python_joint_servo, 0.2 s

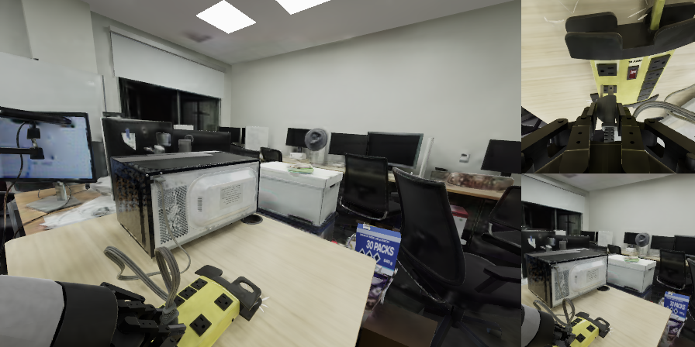R joints -268 -84 143 -145 -44 94, 325 -318 110, 72 8 -69, 1 99 13, 22. Camera 223 -531 376, 80 56 -22, 59 -81 6
arm.servo_j([-4.672, -1.468, 2.499, -2.524, -0.765, 1.642])
arm.gripper.move(0.022)

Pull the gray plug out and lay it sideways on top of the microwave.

arm.servo_j([-4.673, -1.476, 2.499, -2.515, -0.762, 1.632])
arm.gripper.move(0.000)
